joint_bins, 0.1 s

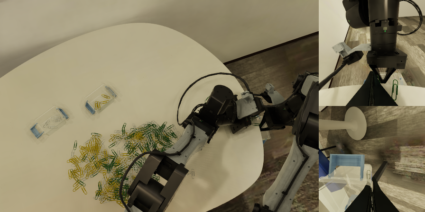R joints -43 133 79 -57 -23 -38, 272 -396 -68, 2 50 -86, -15 -85 -50, 2. L joints -54 155 115 11 37 19, 305 -372 12, -9 -92 -39, -99 10 -1, 0. Camera 16 50 1100, 35 -13 -93, -35 -94 0

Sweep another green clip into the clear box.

128 128 128 128 128 128 0 131 120 130 116 130 129 0
